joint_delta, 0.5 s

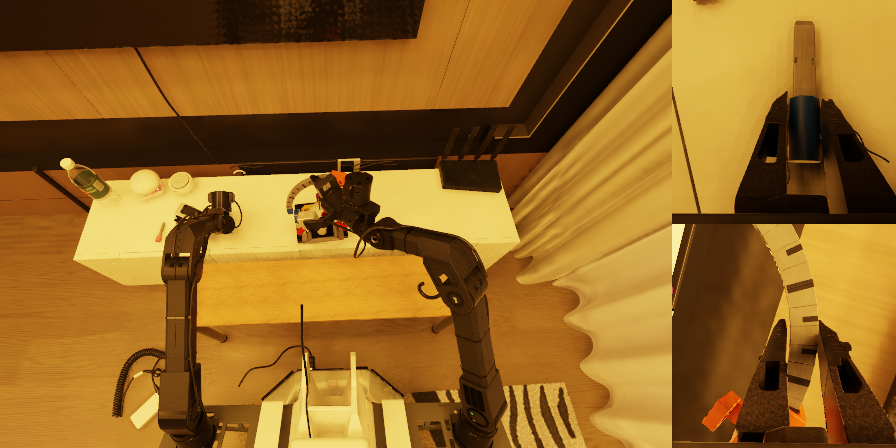R joints 45 110 -98 -19 -12 -115, 510 33 280, 78 55 -30, 16 29 94, 17. L joints -1 128 -104 13 51 -60, 518 448 13, 26 76 -59, 95 -32 0, 18. Camera 34 -14 982, 45 0 -89, -1 -100 0

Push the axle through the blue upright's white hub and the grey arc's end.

R495548324683502541483 L501487490525502502482
